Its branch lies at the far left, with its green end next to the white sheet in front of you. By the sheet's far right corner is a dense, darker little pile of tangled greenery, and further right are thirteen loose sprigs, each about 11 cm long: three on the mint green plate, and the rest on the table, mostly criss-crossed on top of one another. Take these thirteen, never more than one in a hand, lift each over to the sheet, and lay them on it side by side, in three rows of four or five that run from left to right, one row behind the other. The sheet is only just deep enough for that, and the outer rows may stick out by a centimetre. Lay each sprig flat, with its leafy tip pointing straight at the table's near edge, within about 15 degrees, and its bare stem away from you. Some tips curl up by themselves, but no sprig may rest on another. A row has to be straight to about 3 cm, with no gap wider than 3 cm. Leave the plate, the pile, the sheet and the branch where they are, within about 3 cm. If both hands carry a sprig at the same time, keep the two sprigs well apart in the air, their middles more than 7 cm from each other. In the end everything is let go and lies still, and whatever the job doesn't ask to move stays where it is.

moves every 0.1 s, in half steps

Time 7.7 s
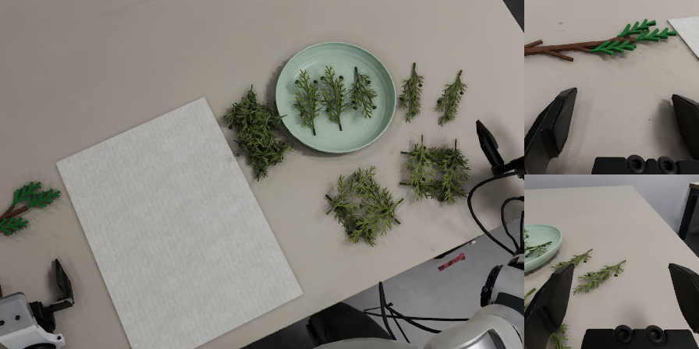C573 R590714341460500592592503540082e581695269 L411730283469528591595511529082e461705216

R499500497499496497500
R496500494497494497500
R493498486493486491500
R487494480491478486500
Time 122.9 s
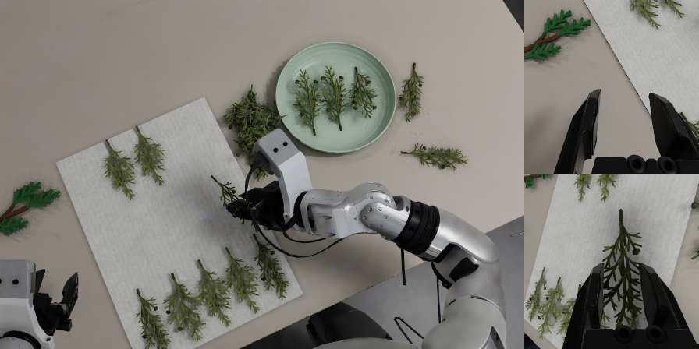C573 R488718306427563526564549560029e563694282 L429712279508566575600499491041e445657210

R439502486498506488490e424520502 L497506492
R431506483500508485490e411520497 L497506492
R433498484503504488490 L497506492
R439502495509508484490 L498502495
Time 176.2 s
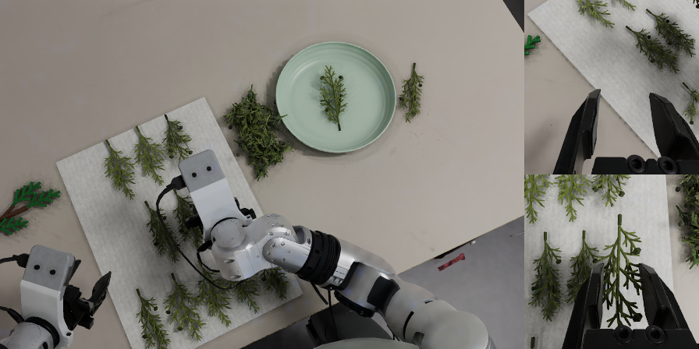C573 R479720309472575561591500542029e533698275 L441713281526567569594499466041e445675207

R504524501
R504528501500502500490
R503528503
R503528503
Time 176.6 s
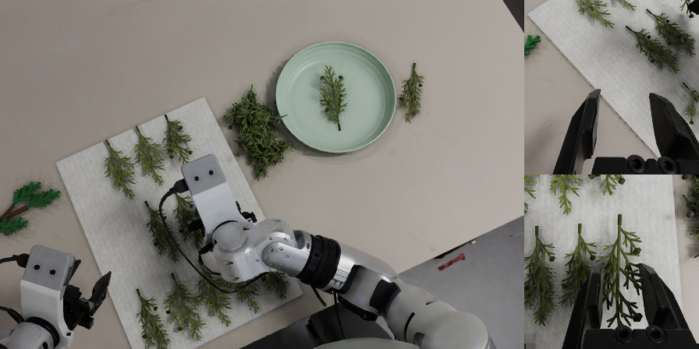C573 R479725309473575560591500541029e534699274 L441713281526567569594499466041e445675207

R503526503
R503524503
R503516503
R503512503
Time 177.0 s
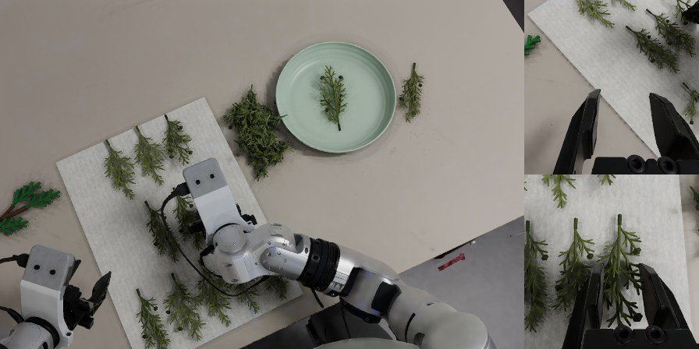C573 R479729309473575560591500541029e535700273 L441713281526567569594499466041e445675207

R503506503501502498514e497506490
R503504503501502498513e497504490
R505500504501502498511
R504500506
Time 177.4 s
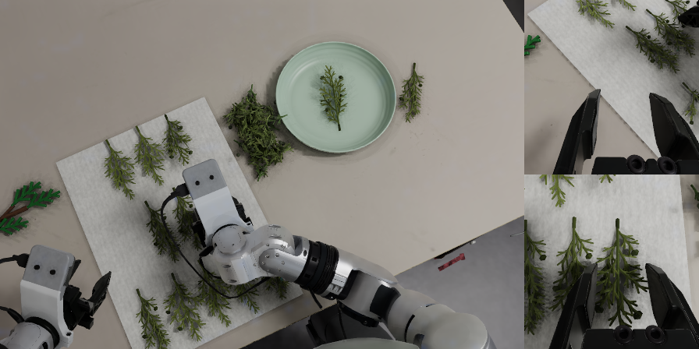C573 R480729309474575561591499540041e534701272 L441713281526567569594499466041e445675207

hold
hold
hold
R504486501
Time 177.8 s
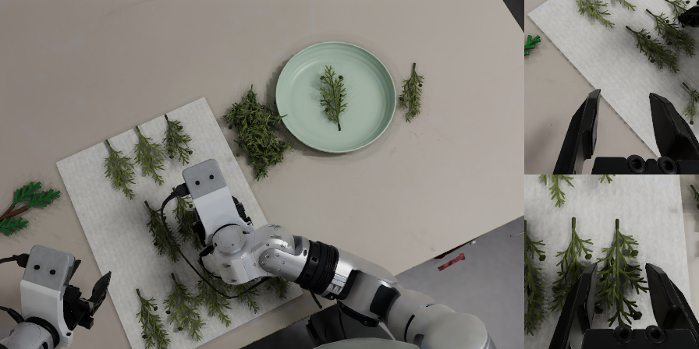C573 R480729309474575561591499540041e534701272 L441713281526567569594499466041e445675207

R502474501
R500460500
R496450499
R501448509501500503500
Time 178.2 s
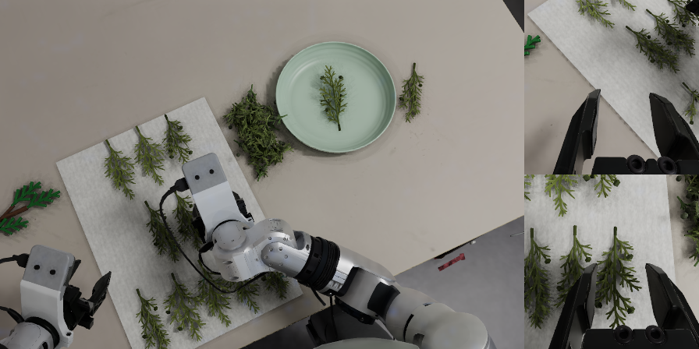C573 R480724309475575561592498540041e533700273 L441713281526567569594499466041e445675207

R508448518503502503500
R521454540506504502500
R532458556509506504500e508490518
R526470547507506503500e506494513
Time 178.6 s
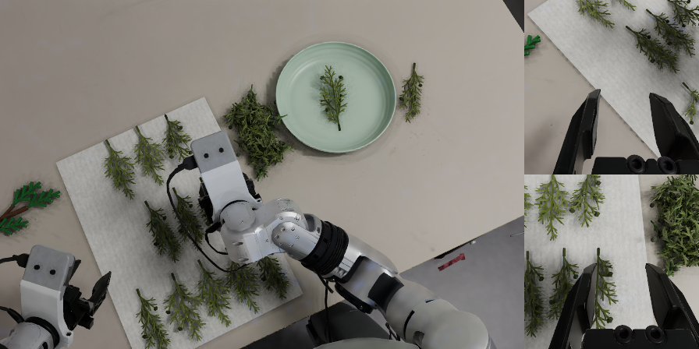C573 R484716316476572564593499537041e534697277 L441713281526567569594499466041e445675207

R529472550507508503500
R535474557508508501500
R544468569508510501500
R545474565506510502500
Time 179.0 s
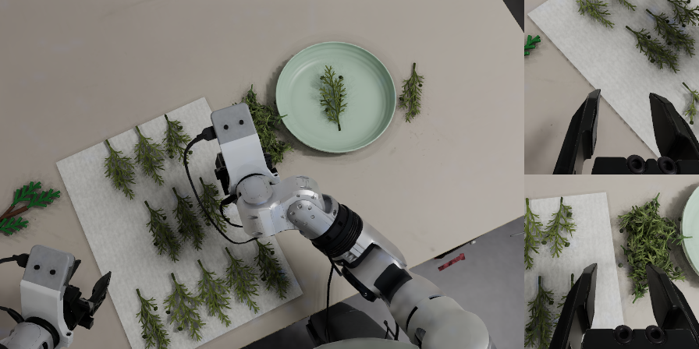C573 R491712326479569569595497531041e537695280 L441713281526567569594499466041e445675207

R548476562503510503500
R551480561503510503500
R554482560503512503500
R555484556500512504500
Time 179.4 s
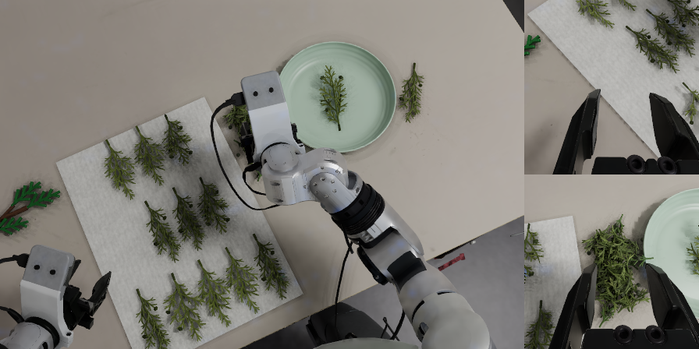C573 R499710336483568571597498526041e542693284 L441713281526567569594499466041e445675207

R557484557500512504500
R560486554500512504500
R561490552499512502500e523484513
R564490551499514502500
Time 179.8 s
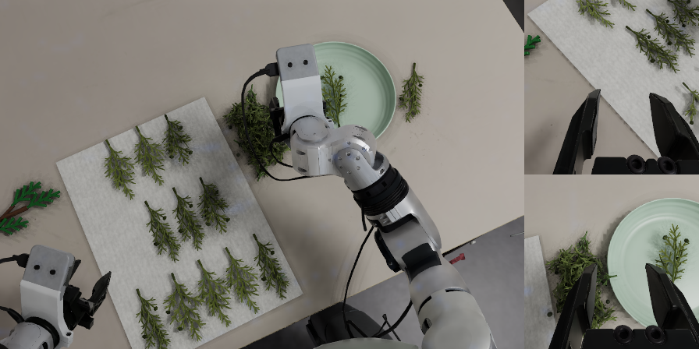C573 R511709346488569572598499517041e548690287 L441713281526567569594499466041e445675207

R571490550499514502500
R576492547501514503500
R573492544500514504500
R572496540499514504500
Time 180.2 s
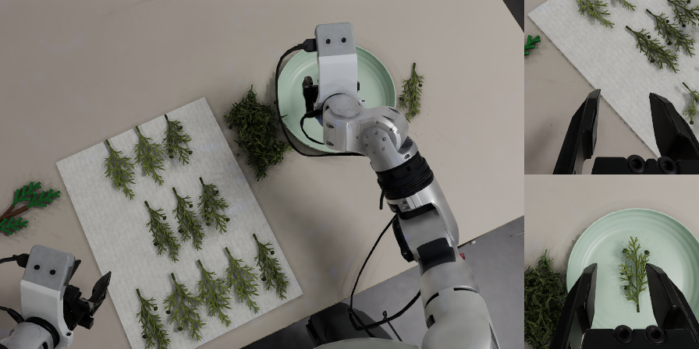C573 R524710353494570571600500509041e553687289 L441713281526567569594499466042e445675207

R578500537499516504500
R576498537500516504500
R575500532500516504500
R579506529499516504500
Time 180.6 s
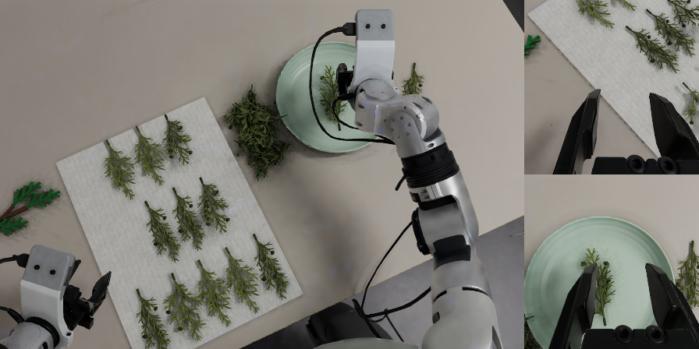C573 R537712359499571570600501500041e558685290 L441713281526567569594499466042e445675207

R580508525499516504500
R580516521497516503500
R576520515497516501500
R566518513498514499500
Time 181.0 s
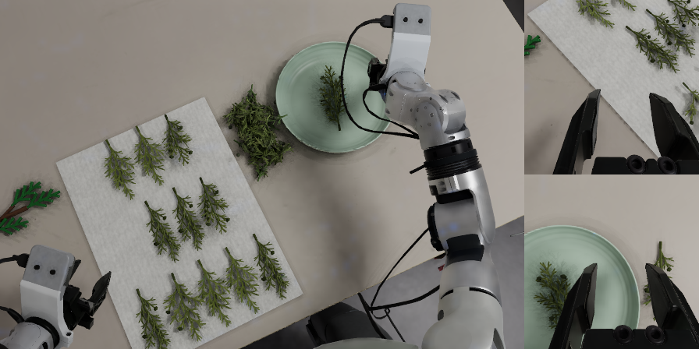C573 R550716361504573568600502491041e562683290 L441713281526567569594499466042e445675207

R555516509500510500500
R547514506501508498500
R541510505501508498500
R533506504501506498500
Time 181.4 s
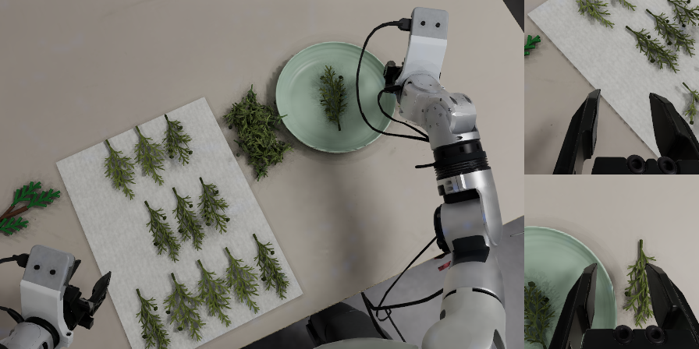C573 R556720362507574567599502487041e564683290 L441713281526567569594499466042e445675207

R531504504501506498500
R528500505
R526502504501506498500
R526500504
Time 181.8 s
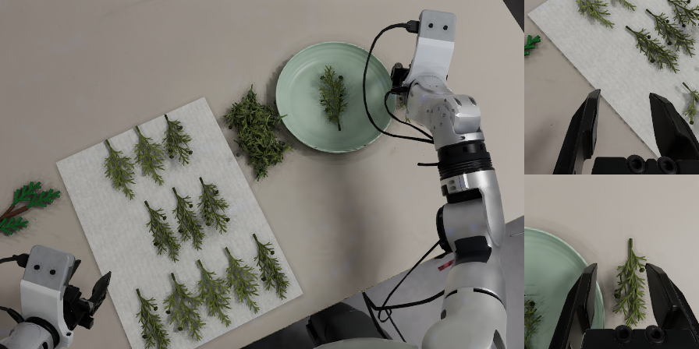C573 R559722362509575566599501485041e565683290 L441713281526567569594499466042e445675207

R523500503
R519496506503504497500
R520498504
R518496503
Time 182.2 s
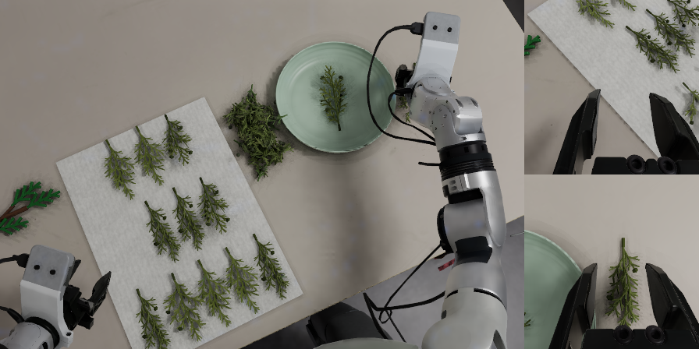C573 R561723362510575566599501484041e565683289 L441713281526567569594499466042e445675207

R514492503
R511490504
R510490506
R509490506
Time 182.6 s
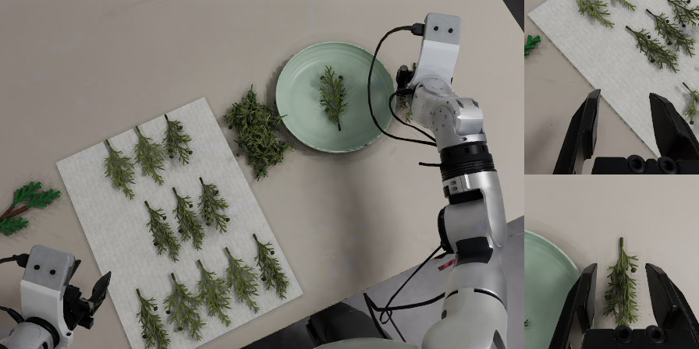C573 R562723361510575566599500484041e565683289 L441713281526567569594499466042e445675207

R509490504
R507486505
R506486507
R509488506
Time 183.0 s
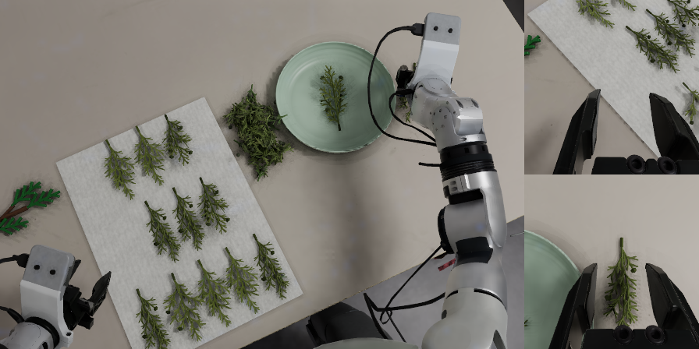C573 R562723362510574566599500484041e565683289 L441713281526567569594499466042e445675207

R509490504
R509488506
R509488506
R509488506
R509488506
R509488506
R509488506
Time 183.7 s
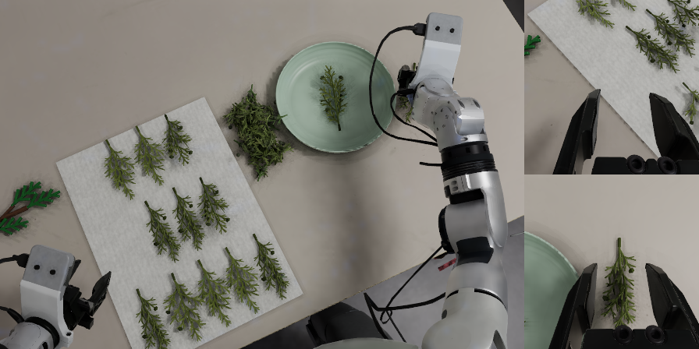C573 R563723362511574566599500484041e565683289 L441713281526567569594499466042e445675207

R505490504
R503492503
R499494502
R499494502
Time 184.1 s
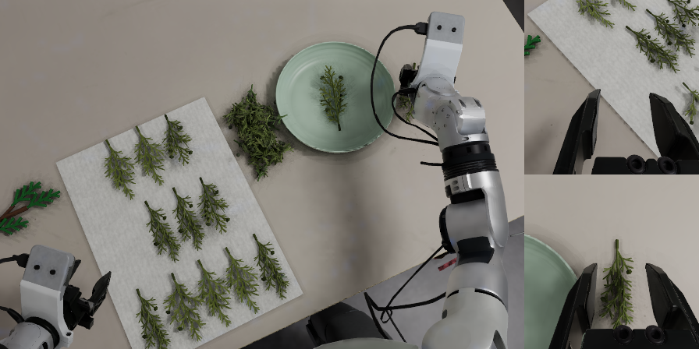C573 R563723362511574566599500483041e566682289 L441713281526567569594499466042e445675207

R499494502
R499496502
R499496502
R499496502
R499496502
R499504502
R499512502
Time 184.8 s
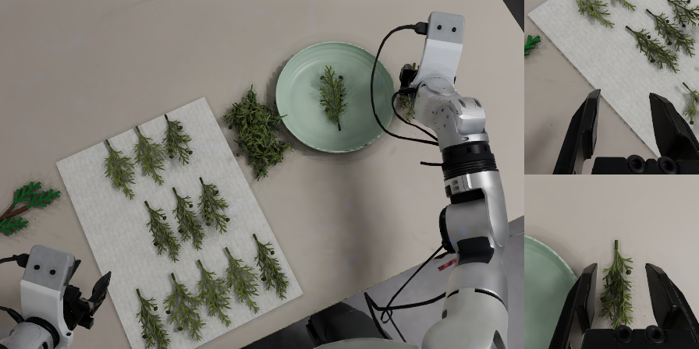C573 R563723362512574567599500483041e565683289 L441713281526567569594499466042e445675207

R499522502
R499530502
R500532500
R503532499
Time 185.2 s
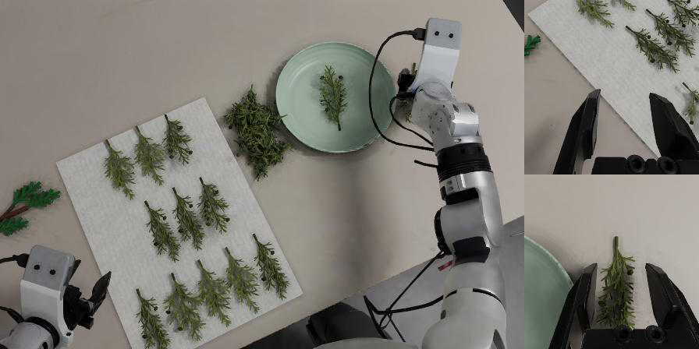C573 R563727362511574567599500483041e564683289 L441713281526567569594499466042e445675207

R499526502
R498526499
R498518499
R497510501
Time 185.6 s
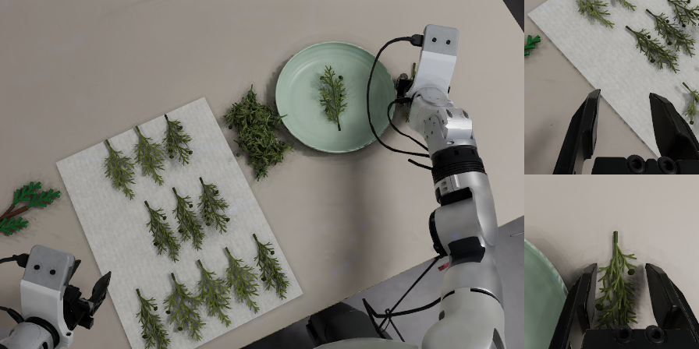C573 R564731362512574567598500482041e563684289 L441713281526567569594499466042e445675207

R497506501500498500460
R496504500498498499460
R497500503500500500472
R497500501500500500472
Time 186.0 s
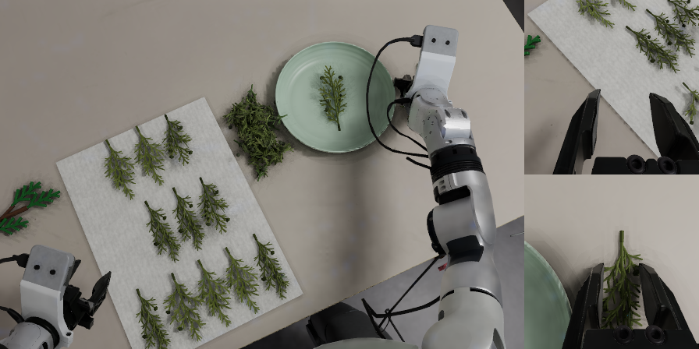C573 R564732362512574566598500482029e562684290 L441713281526567569594499466042e445675207

R497500501500500500472
R496486500
R496474500
R493458501
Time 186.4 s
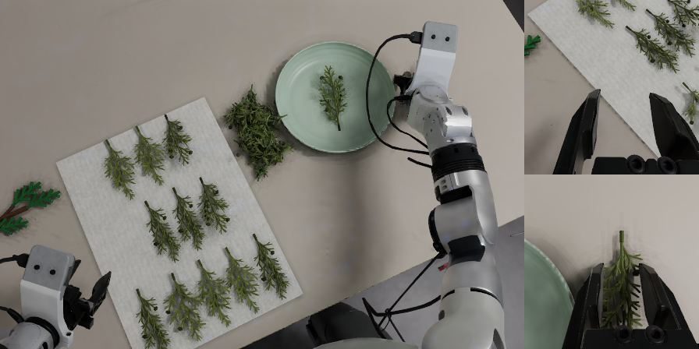C573 R563729363512573567598499483029e563683290 L441713281526567569594499466042e445675207

R499456497
R493456495499498502490
R486456497501496503490
R475456497507492505490
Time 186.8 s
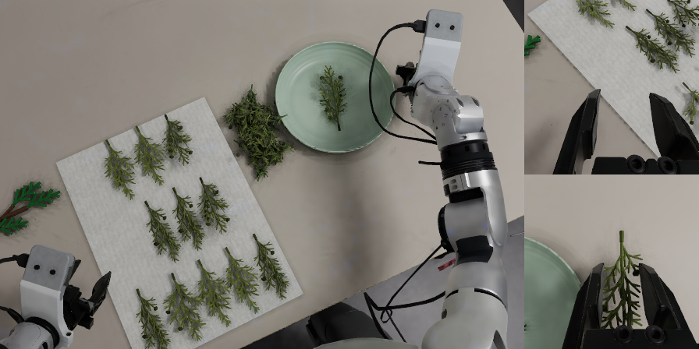C573 R562721363511573568599499484029e565682289 L441713281526567569594499466042e445675207

R470458494509490504490
R447454492515484506490
R429446489517482507490
R419452483516482509490
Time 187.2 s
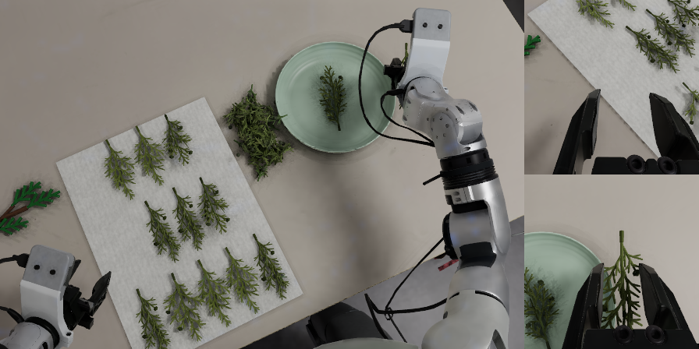C573 R553713361504567574600502493029e567685287 L441713281526567569594499466042e445675207

R418458480513482510490
R423464478512482509490
R426468475510484506490
R426474470509484506490
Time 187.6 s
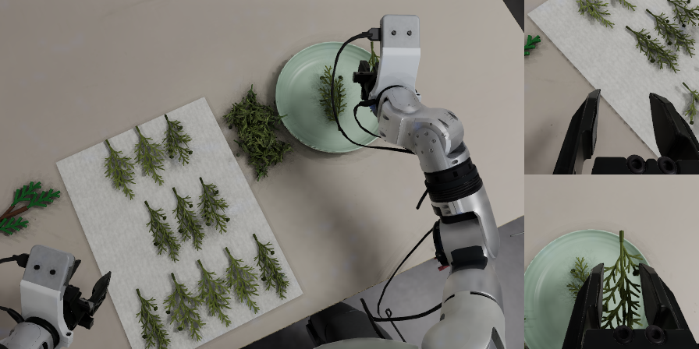C573 R539707357493562579600506504029e564688286 L441713281526567569594499466042e445675207

R424476470507486505490
R427480467505486504490
R425484462504484501490
R423480461504482501490
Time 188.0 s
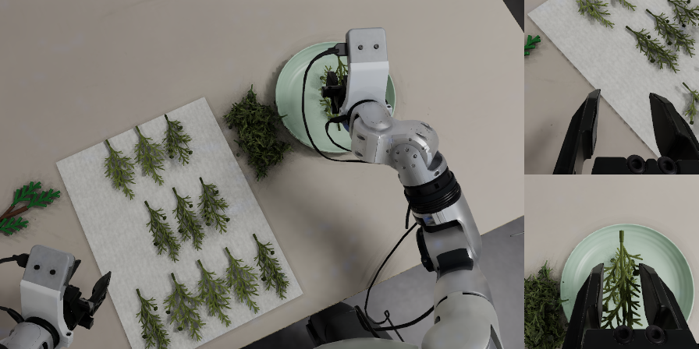C573 R526704352485559579599508512029e559691286 L441713281526567569594499466042e445675207

R421486456503482499490
R425490455503484499490
R422494452501482498490
R429498452499482497490
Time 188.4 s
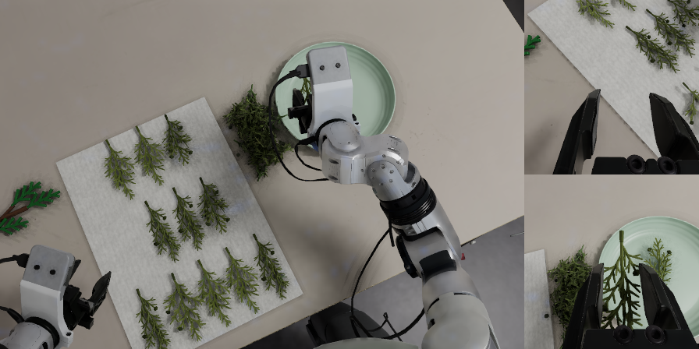C573 R514703344478558578597507522029e553694285 L441713281526567569594499466042e445675207

R429504450500482496490
R429508446498482495490
R430514442497484492490
R437522443495484491490
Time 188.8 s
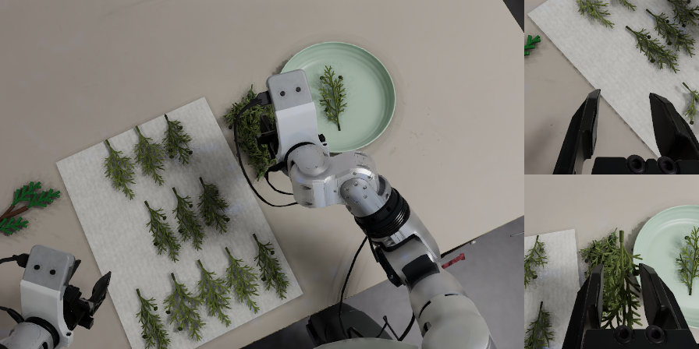C573 R502705335473561575595504531029e547696283 L441713281526567569594499466042e445675207

R440526444495484491490
R447534444492486493490
R454544447490488492490e464518471
R467542459490494492490e470516473
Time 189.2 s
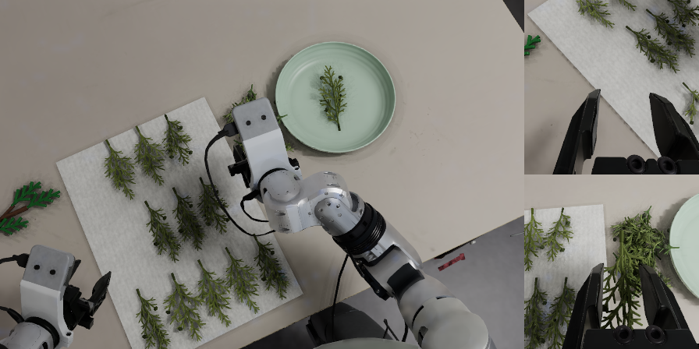C573 R493710326470565570592502538029e542698280 L441713281526567569594499466042e445675207

R478540468490496492490
R481534471490496494490
R482532469490494494490
R484526474493496497490
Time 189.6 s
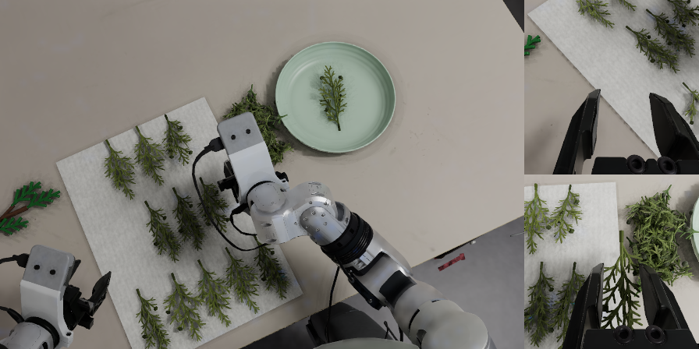C573 R490715322471569566592500540029e539699277 L441713281526567569594499466042e445675207

R487522478493496497490
R488520480494496498490
R488518480494496498490
R488516480494496498490
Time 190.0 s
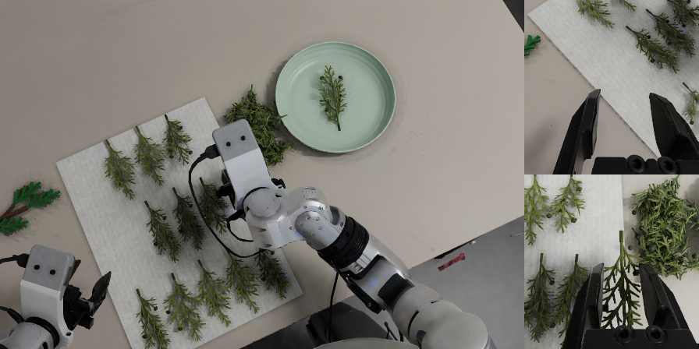C573 R489718320472571564591499541029e538700276 L441713281526567569594499466042e445675207

R488514482494498498490
R490514483e485506483
R490514483496498499490e486508481
R494510489
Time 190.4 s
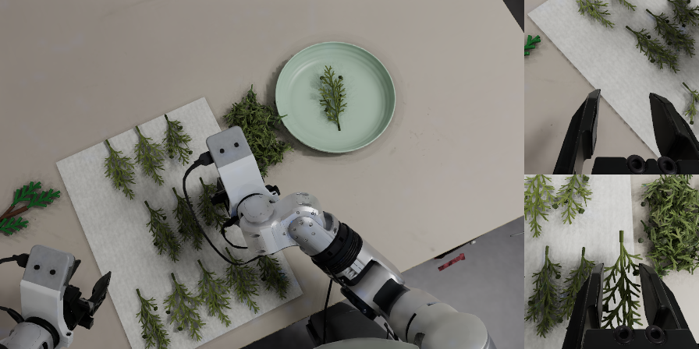C573 R488720318472573563591499541029e536700274 L441713281526567569594499466042e445675207

R498506495
R497504492
R497504492
R497504492
R495504491
R495504491
R495504491
R495504491
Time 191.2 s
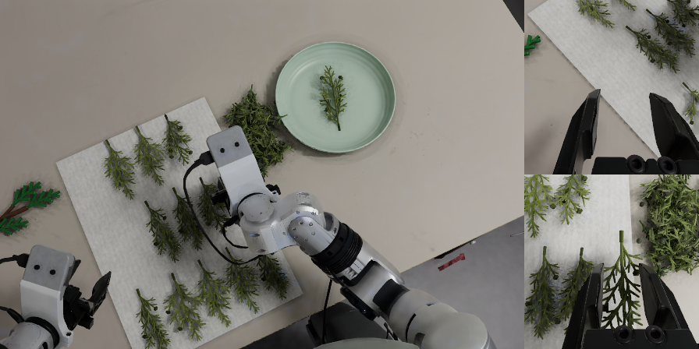C573 R488720318473573563591499541029e536700274 L441713281526567569594499466042e445675207

R495504491
R496502494
R497500497
hold
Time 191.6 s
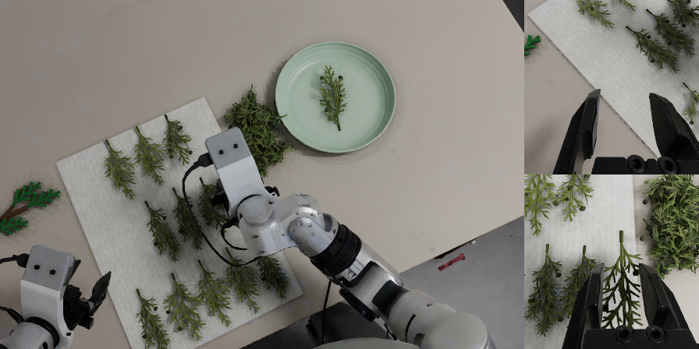C573 R487720317472573562591499542029e536700274 L441713281526567569594499466042e445675207

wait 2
R498510499497498501490
R500518500
R500526500496498499490
R502530501
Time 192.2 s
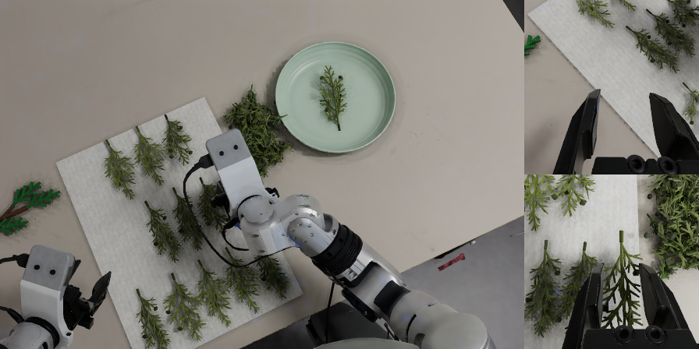C573 R487722317471574560590500543029e537701273 L441713281526567569594499466042e445675207

R502530501
R502530501
R499526502
R501524503
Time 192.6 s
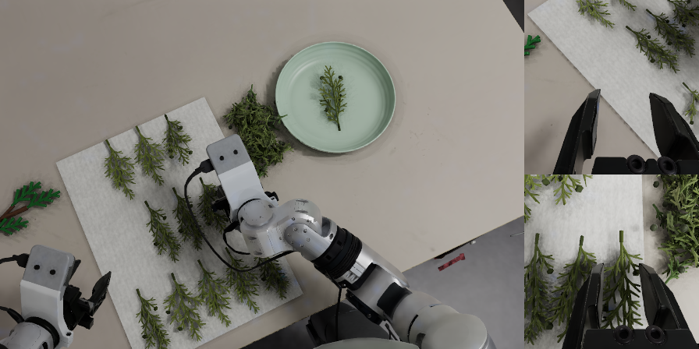C573 R487728317471575560590500543029e538702273 L441713281526567569594499466042e445675207

R503518503
R501514503
R501506503501500498514
R502504501501500498510
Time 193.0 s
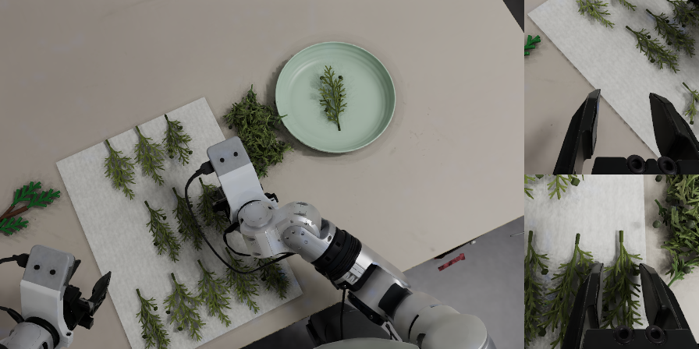C573 R487730317471575560590500543034e539702273 L441713281526567569594499466042e445675207

R502500501500500500508
hold
hold
hold
R501486503
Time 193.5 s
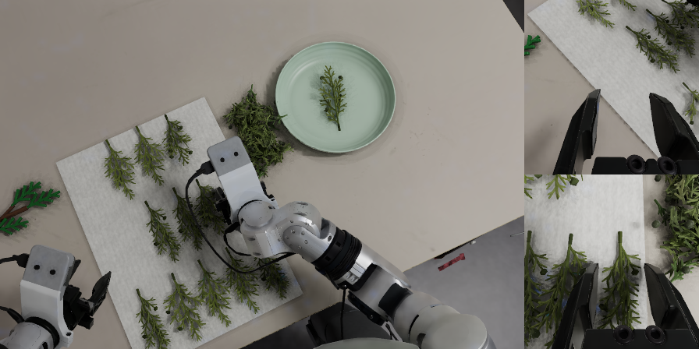C573 R487730317472575560590500543038e539702273 L441713281526567569594499466042e445675207

R502474501
R500458500
R497446501
R499438508504498501500
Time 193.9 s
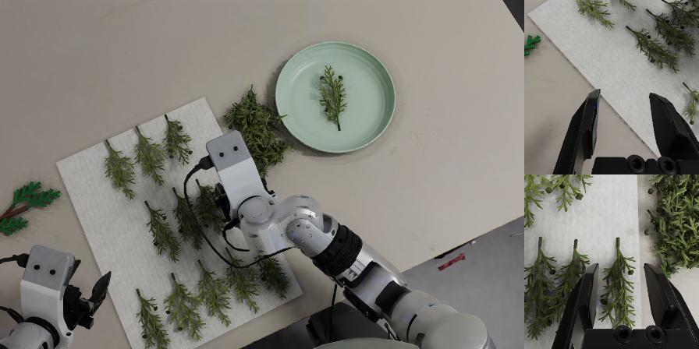C573 R488723317472575560590499543038e537701274 L441713281526567569594499466042e445675207

R504436512506500502500
R516436530511502504509
R525438545516504509509
R539456559512506509505
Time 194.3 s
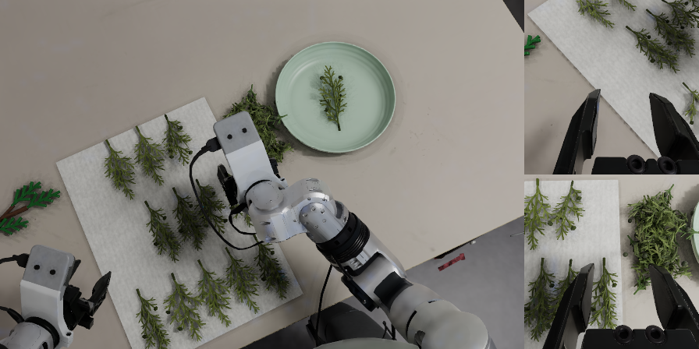C573 R491713323471570566591499541047e537698277 L441713281526567569594499466042e445675207

R545472561504508510500e523488524
R542484556500508511500e522490520
R551492555499512508500
R561494559498514506500
